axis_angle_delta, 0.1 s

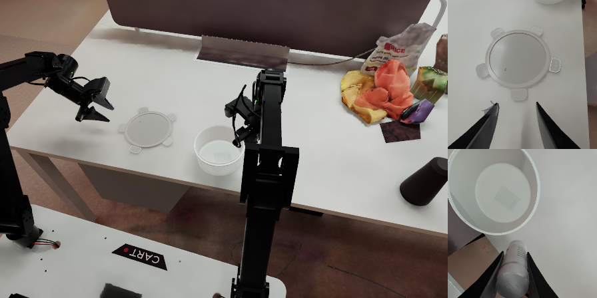R 398 -213 133, 8 17 -98, 84 -53 -3, 30. L 415 275 83, 16 -62 -77, -97 -26 1, 51. Camera -138 -290 832, 56 17 -81, 29 -96 0

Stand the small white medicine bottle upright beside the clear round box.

right position: 0.3 -2.8 -4.3; rotation: -0.26 -0.57 0.78 1.0; gripper: 0.0
left position: 0.0 0.0 0.0; rotation: 0.84 -0.46 0.30 0.1; gripper: 5.2
